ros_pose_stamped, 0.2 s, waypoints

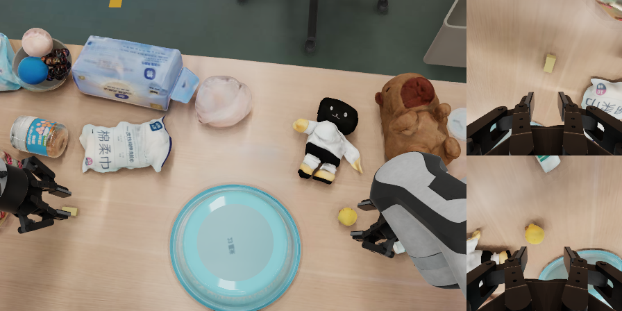R 323 -178 89, -1 42 -91, -99 14 8, 47. L 258 366 86, 4 -45 -89, 96 27 -9, 32. Camera 142 27 1020, 27 5 -96, 18 -98 0
right_pose: {position: {x: 0.3227, y: -0.1779, z: 0.0893}, orientation: {x: -0.634, y: 0.743, z: 0.166, w: 0.134}}
right_gripper: {position: 0.0466}
left_pose: {position: {x: 0.2581, y: 0.3665, z: 0.0858}, orientation: {x: 0.579, y: 0.782, z: -0.172, w: 0.154}}
left_gripper: {position: 0.0316}

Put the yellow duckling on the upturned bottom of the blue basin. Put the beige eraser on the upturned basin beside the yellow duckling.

right_pose: {position: {x: 0.3307, y: -0.1819, z: 0.0877}, orientation: {x: -0.669, y: 0.718, z: 0.146, w: 0.127}}
right_gripper: {position: 0.0467}
left_pose: {position: {x: 0.2566, y: 0.3778, z: 0.0828}, orientation: {x: 0.615, y: 0.758, z: -0.159, w: 0.147}}
